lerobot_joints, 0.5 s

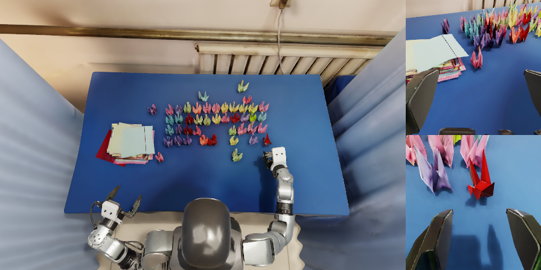R joints -26 -35 -10 2 20 44 22, 368 -265 70, 82 12 -56, 18 -98 5, 48. L joints 12 18 79 -42 -23 49 -83, 150 284 182, 90 -33 -27, -34 -94 2, 82. Camera 64 28 1048, 35 0 -94, 5 -100 2
{"right_j1.pos": -26.4, "right_j2.pos": -35.4, "right_j3.pos": -10.1, "right_j4.pos": 2.1, "right_j5.pos": 20.2, "right_j6.pos": 44.3, "right_j7.pos": 22.3, "right_grip.pos": 58, "left_j1.pos": 12.2, "left_j2.pos": 17.7, "left_j3.pos": 79.4, "left_j4.pos": -41.5, "left_j5.pos": -23.2, "left_j6.pos": 49.3, "left_j7.pos": -83.2, "left_grip.pos": 100}

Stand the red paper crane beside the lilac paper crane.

{"right_j1.pos": -26.3, "right_j2.pos": -35.4, "right_j3.pos": -10.9, "right_j4.pos": 1.9, "right_j5.pos": 20.4, "right_j6.pos": 44.6, "right_j7.pos": 21.8, "right_grip.pos": 59, "left_j1.pos": 12.2, "left_j2.pos": 17.7, "left_j3.pos": 79.4, "left_j4.pos": -41.5, "left_j5.pos": -23.2, "left_j6.pos": 49.3, "left_j7.pos": -83.2, "left_grip.pos": 100}
